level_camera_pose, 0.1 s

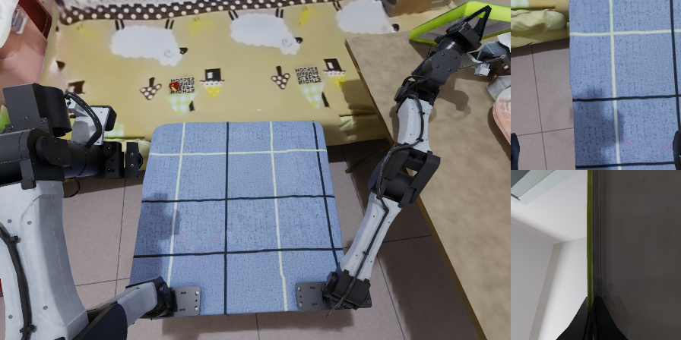R 551 388 612, 61 -57 55, 10 75 66, 2. L -287 488 261, -2 88 47, 100 1 1, 98. Camera 865, 1 90 44, 100 -2 0
R638597403561443555510575566002 L428622315498588547600501501098

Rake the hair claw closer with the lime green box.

R637599403561444556510576564001
